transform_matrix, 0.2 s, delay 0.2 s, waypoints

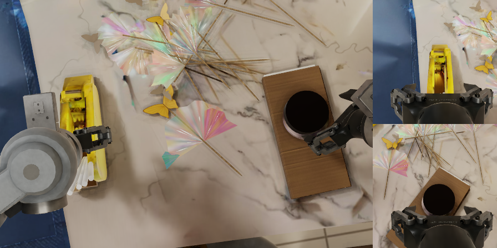R 345 -252 88, 32 27 -91, 64 -77 0, 102. L 360 194 137, 31 1 -95, 0 -100 -1, 102. Camera 153 21 1168, 19 -2 -98, -13 -99 0
right matrix: 0.701 0.636 0.322 0.345 0.577 -0.772 0.267 -0.252 0.418 -0.002 -0.908 0.088; gripper: 0.102
left matrix: 0.950 0.003 0.313 0.360 0.001 -1.000 0.006 0.194 0.313 -0.006 -0.950 0.137; gripper: 0.102

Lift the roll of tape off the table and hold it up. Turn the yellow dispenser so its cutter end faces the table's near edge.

right matrix: 0.701 0.636 0.321 0.356 0.578 -0.771 0.267 -0.243 0.417 -0.002 -0.909 0.058
left matrix: 0.950 0.003 0.312 0.369 0.001 -1.000 0.007 0.193 0.312 -0.006 -0.950 0.102
